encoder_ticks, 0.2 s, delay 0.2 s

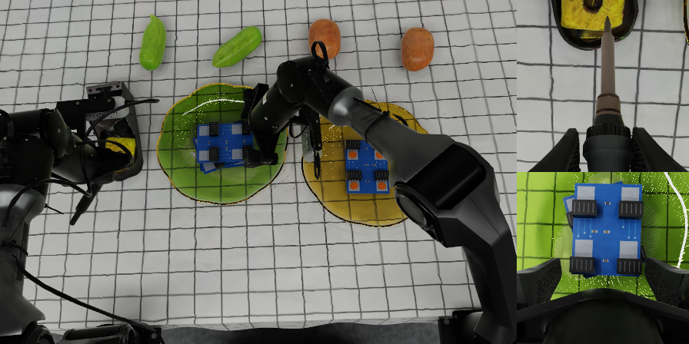R joints 37 131 -105 26 58 114, 356 72 49, -3 42 -91, 100 3 -2, 92. L joints 6 79 -60 -2 67 3, 265 309 146, 13 0 -99, 4 -100 0, 26. Camera -1 26 861, 34 4 -94, -3 -100 -5
2465,3543,852,2343,2703,3346,92,2114,2945,1367,2020,2810,2088,26

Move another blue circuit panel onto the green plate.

2459,3528,822,2332,2750,3350,93,2114,2945,1367,2020,2810,2088,0
